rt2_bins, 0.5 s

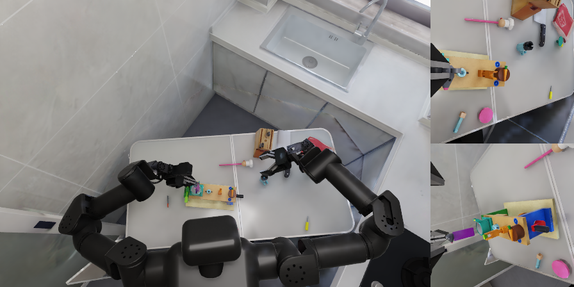R 352 -242 336, -5 81 -58, -96 12 25, 68. L 309 71 305, -12 -59 -80, -99 12 6, 6. Camera 76 -20 1373, 35 -2 -93, -8 -100 0

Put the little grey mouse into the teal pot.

0 132 91 114 99 130 128 90 126 129 117 153 116 120 255
